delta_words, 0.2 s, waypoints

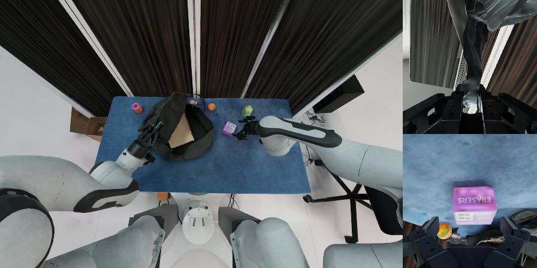R 212 782 346, -62 71 33, -47 -1 -88, 85. L -178 593 272, 60 -23 76, -72 25 64, 11. Camera 848, 1 93 36, 100 -1 0

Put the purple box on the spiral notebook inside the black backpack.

R right 6 down 5 near 12 tipnear 1 cw 1 tipright 2 open 1 L right 0 close 11
